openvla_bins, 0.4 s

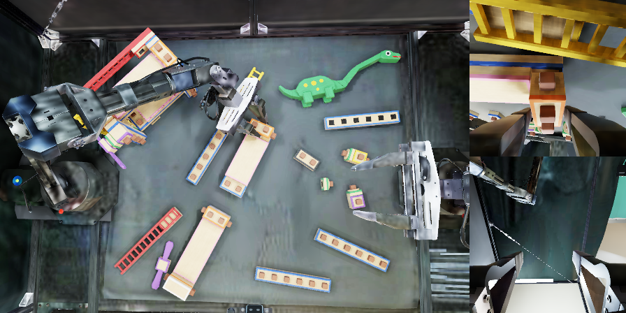R 195 52 488, -99 0 -15, 1 99 -11, 60. L 66 -73 813, 54 48 69, 47 -85 23, 31. Camera 862, -6 -10 -99

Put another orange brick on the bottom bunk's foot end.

128 128 128 128 128 128 255 129 130 130 141 117 131 0
